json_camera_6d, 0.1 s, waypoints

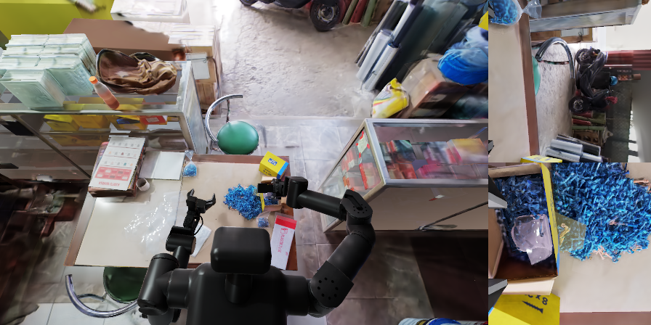R 158 147 1312, -19 14 97, 2 -99 15, 71. L -206 147 1287, 23 -71 67, 97 19 -13, 107. Camera 1361, 2 -48 -88
{"right": {"position": [0.158, 0.147, 1.312], "rotation": [-0.982, -0.043, -0.184, 0.016, -0.989, 0.146], "gripper": 0.071}, "left": {"position": [-0.206, 0.147, 1.287], "rotation": [0.034, -0.679, -0.734, 0.972, 0.193, -0.134], "gripper": 0.107}}

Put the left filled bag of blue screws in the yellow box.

{"right": {"position": [0.142, 0.177, 1.298], "rotation": [-0.946, -0.318, -0.064, 0.298, -0.930, 0.214], "gripper": 0.071}, "left": {"position": [-0.206, 0.147, 1.287], "rotation": [0.034, -0.679, -0.734, 0.972, 0.193, -0.134], "gripper": 0.107}}
